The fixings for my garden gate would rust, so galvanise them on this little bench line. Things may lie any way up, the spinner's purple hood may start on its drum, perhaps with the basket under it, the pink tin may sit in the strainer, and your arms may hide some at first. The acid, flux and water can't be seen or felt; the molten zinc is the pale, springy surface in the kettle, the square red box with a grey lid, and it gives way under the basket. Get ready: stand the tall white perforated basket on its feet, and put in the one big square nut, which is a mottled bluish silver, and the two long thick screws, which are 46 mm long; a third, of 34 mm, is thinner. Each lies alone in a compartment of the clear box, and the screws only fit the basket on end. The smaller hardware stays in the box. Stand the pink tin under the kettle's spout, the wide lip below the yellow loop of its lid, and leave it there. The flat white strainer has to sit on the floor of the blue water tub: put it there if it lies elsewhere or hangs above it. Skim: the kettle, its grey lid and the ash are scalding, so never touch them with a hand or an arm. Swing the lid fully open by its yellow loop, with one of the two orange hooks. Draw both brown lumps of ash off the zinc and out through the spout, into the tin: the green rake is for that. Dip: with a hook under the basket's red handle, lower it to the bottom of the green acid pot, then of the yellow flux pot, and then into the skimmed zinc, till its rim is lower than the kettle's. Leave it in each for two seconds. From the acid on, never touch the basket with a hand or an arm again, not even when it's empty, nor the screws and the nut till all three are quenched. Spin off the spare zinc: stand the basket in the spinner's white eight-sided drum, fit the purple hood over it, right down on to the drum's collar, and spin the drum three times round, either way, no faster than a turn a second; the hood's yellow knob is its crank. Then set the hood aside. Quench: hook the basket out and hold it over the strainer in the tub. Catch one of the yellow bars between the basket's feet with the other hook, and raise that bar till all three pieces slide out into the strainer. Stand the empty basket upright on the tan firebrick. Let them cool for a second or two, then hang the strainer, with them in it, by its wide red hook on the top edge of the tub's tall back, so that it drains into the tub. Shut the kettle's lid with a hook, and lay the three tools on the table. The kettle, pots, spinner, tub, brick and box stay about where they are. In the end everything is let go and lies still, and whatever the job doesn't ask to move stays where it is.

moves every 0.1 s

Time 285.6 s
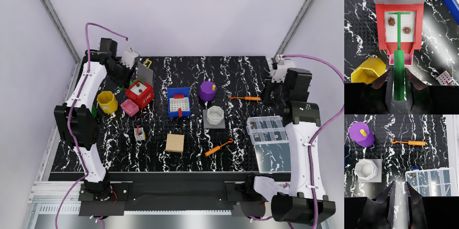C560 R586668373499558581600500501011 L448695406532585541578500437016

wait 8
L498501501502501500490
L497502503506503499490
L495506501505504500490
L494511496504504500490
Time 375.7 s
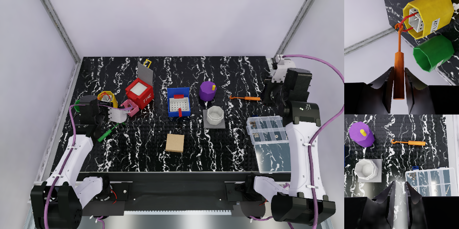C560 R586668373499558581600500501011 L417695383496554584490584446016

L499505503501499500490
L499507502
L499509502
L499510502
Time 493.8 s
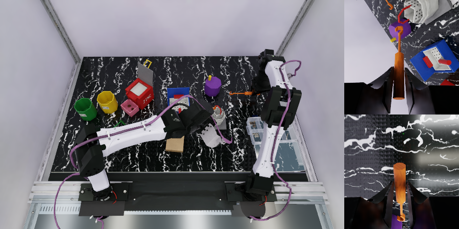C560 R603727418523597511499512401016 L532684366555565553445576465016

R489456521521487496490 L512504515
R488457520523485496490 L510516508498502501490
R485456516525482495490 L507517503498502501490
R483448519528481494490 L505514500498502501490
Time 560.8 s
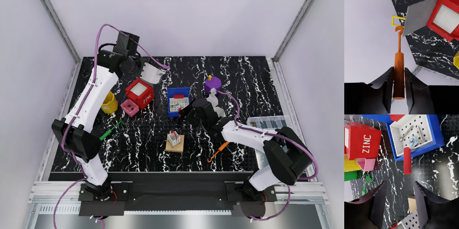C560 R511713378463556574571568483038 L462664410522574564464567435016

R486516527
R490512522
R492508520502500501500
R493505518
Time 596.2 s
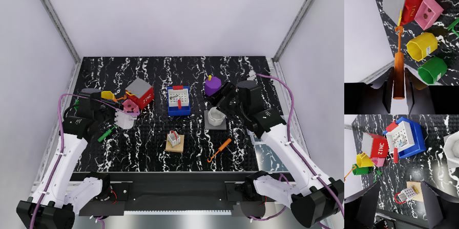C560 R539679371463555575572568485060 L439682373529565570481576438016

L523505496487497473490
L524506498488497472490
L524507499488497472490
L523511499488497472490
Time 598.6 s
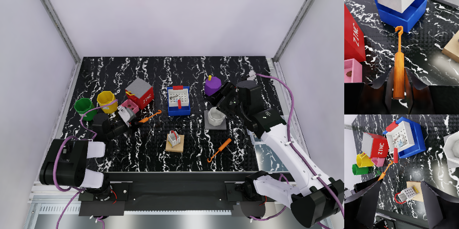C560 R539679371463555575572568485060 L464719372577523560560506421016

L508514488498503495490
L507511488498503496490
L507511487498503497490
L507512487497503497490
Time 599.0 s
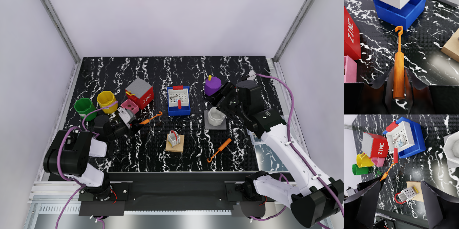C560 R539679371463555575572568485060 L465722372577521560560504420016

L507513486497503497490
L506512486497503498490
L504508488498502498490
L502503490
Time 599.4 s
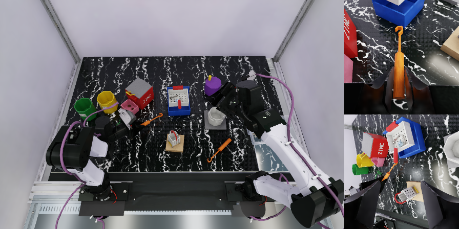C560 R539679371463555575572568485060 L465724372578521559560503420016

L502503490
L502505490498501499490
L503506489497502499490
L503506489497502499490
L502506490497501499490
L503506489497501499490
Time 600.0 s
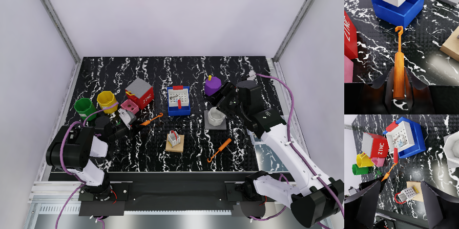C560 R539679371463555575572568485060 L465724372578521559560503420016

L502505490
L501503493
L502500497
L502499499
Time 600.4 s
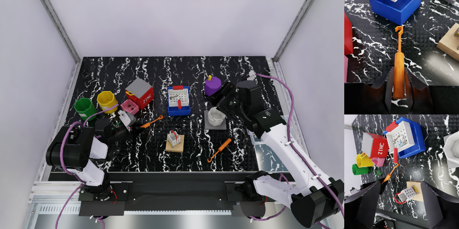C560 R539679371463555575572568485060 L466725369578522559560500420016

hold
hold
hold
hold
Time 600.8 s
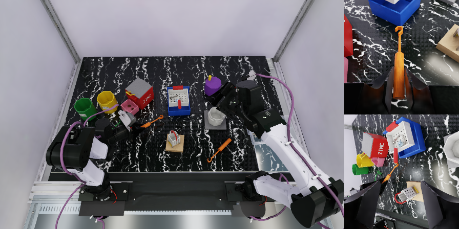C560 R539679371463555575572568485060 L466725369578521558560501420016

hold
L500503502503500500490
L500506504506500499490
L500510503505500500490
L500508503505500500490
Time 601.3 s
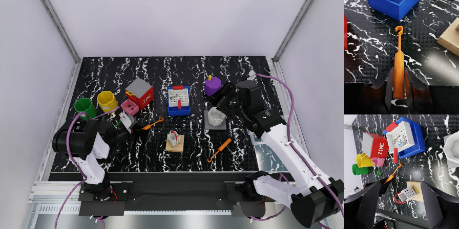C560 R539679371463555575572568485060 L466730369578522558560499420016

L500499505506500500490
L500498505505500500490
L500502502
L499504501501500500490
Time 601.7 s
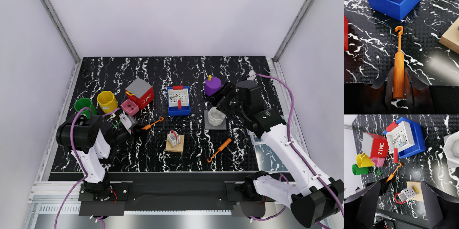C560 R539679371463555575572568485060 L466730369578521559560502420016

L499507499499500500490
L499505500
L499503501
L499502501
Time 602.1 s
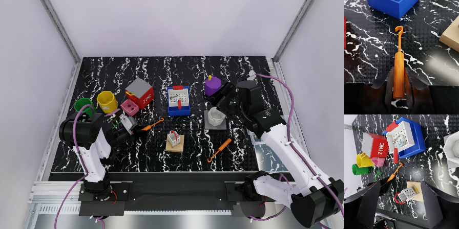C560 R539679371463555575572568485060 L466732369579520558559502419016

L499502501498500500523
L499502501498500500523
L499502501498500500521
L499502501
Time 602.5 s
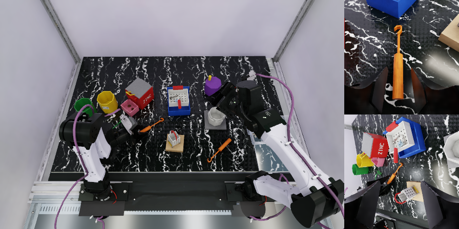C560 R539679371463555575572568485060 L466732369579521558559501419038

L499501502
L499499502
L500498503
L500497503
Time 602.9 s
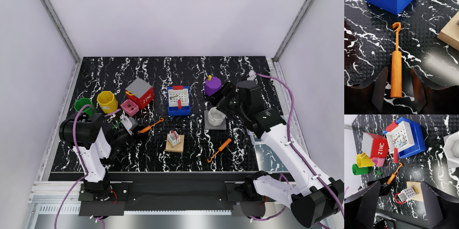C560 R539679371463555575572568485060 L466733368579522557559499419038

L500496504
L500496504
L500497503
L499498501
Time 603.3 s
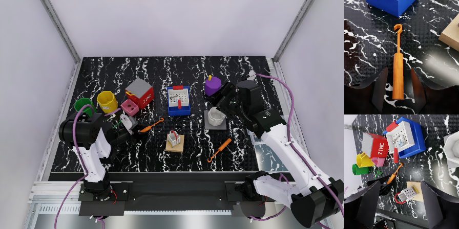C560 R539679371463555575572568485060 L466733369579522557559499419038

hold
hold
hold
hold
L499500496496500501500
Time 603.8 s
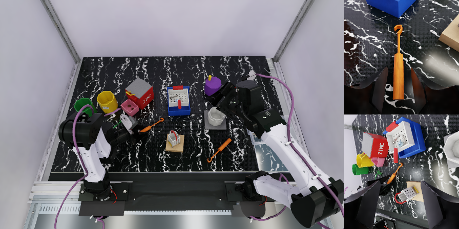C560 R539679371463555575572568485060 L466732369579521557559500419038

L499501492491500501500
L499494491489500502500
L498491491488500503500
L493487488487501506500
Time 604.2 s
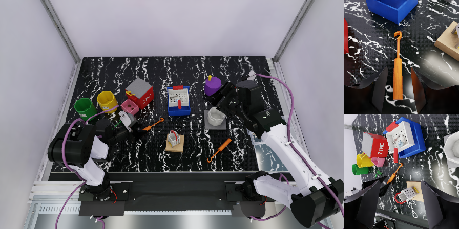C560 R539679371463555575572568485060 L466725369579522557559499419038

L488484484486501509500
L483482478484501512511
L481483471481502514511
L479488465476502516516
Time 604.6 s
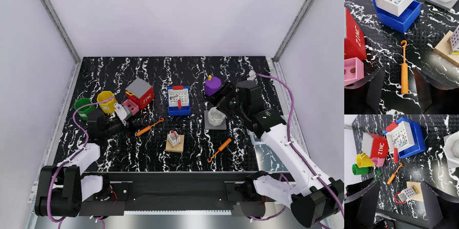C560 R539679371463555575572568485060 L462710368576528558559505420049

L477489461473502517508
L476484462474502517509
L476479465477501517505
L477475476482499516500
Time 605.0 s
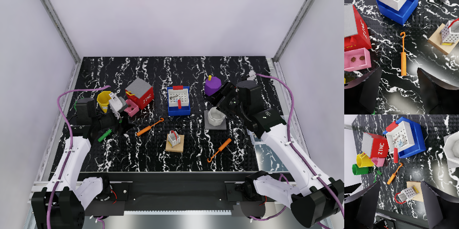C560 R539679371463555575572568485060 L456696364572544554558503419059

L478473487487498514500
L485489490489499510500
L492504491490500506500
L497518489490500504500
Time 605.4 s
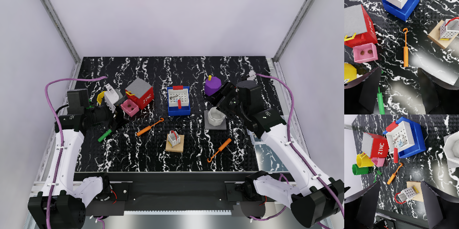C560 R539679371463555575572568485060 L452687362568551552559504419059

L498518492491500503500
L498515495493500503500
L497514497494500503500
L498513497495500503500
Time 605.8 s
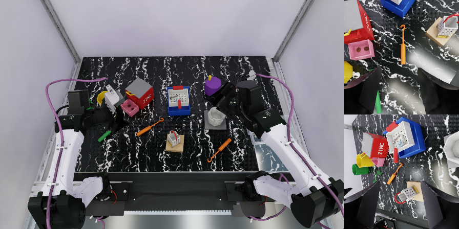C560 R539679371463555575572568485060 L452688361568553551559502419059

L498513498495500503500
L498511498496500502500
L498509499497500502500
L500505499
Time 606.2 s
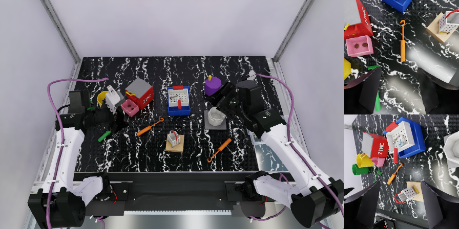C560 R539679371463555575572568485060 L451691361566556550559501420059

L500503499
L501502499
hold
hold
hold
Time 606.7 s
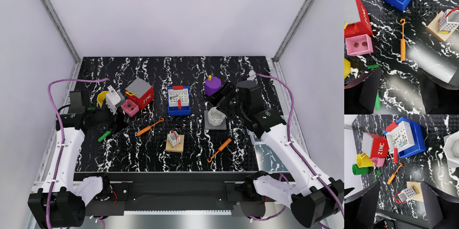C560 R539679371463555575572568485060 L451691361566557549559501420059

hold
hold
hold
hold
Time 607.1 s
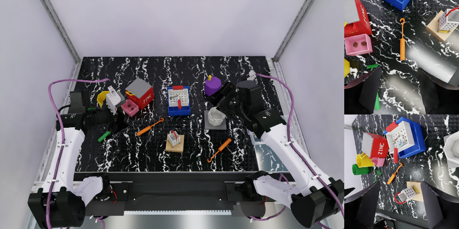C560 R539679371463555575572568485060 L451692360566557549559501419059

hold
hold
hold
hold
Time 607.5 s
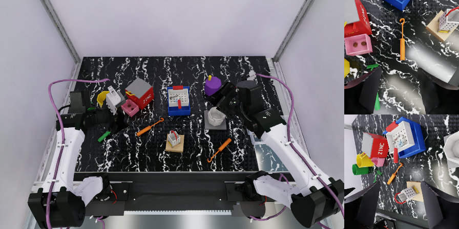C560 R539679371463555575572568485060 L451692360566557549559501419059

hold
hold
hold
hold
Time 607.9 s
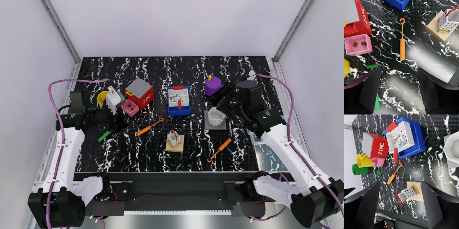C560 R539679371463555575572568485060 L451692360566557549559501419059

done
